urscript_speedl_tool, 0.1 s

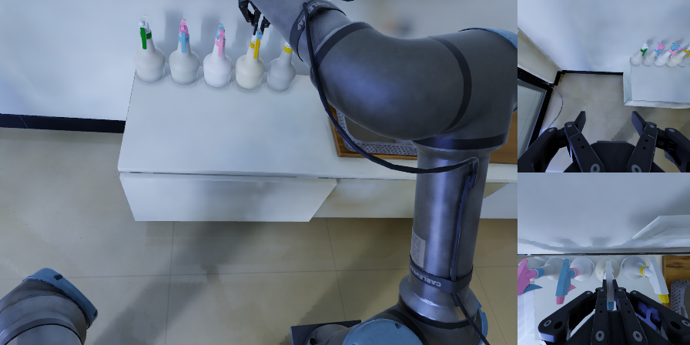R 91 532 803, -2 99 16, 100 1 7, 14. L -426 316 320, -7 88 48, 99 1 13, 88. Camera 734, 14 83 53, 99 -17 0

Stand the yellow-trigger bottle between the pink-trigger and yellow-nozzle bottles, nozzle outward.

speedl(in_tool([-0.003, -0.004, 0.015, 0.00, 0.00, 0.00]), a=5) # right
rq_move(255) # right
speedl(in_tool([0.000, 0.000, 0.000, 0.00, 0.00, 0.00]), a=5) # left
rq_move(0) # left
